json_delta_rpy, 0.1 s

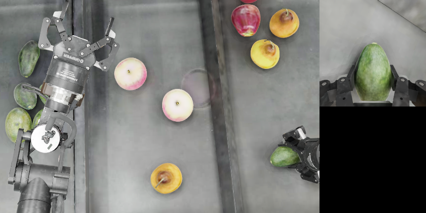R 356 -256 26, 18 35 -92, 84 43 33, 57. L 566 201 395, 92 -31 24, 25 93 27, 87. Camera 110 63 1274, 28 0 -96, 1 -100 0

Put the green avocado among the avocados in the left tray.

{"right": {"position": {"x": -0.8, "y": -0.2, "z": 13.5}, "rotation": {"roll": 0.6, "pitch": -0.6, "yaw": 0.5}, "grip": 0.19}, "left": {"position": {"x": -12.3, "y": -7.5, "z": -9.7}, "rotation": {"roll": -0.3, "pitch": 2.1, "yaw": -1.6}, "grip": 0.93}}
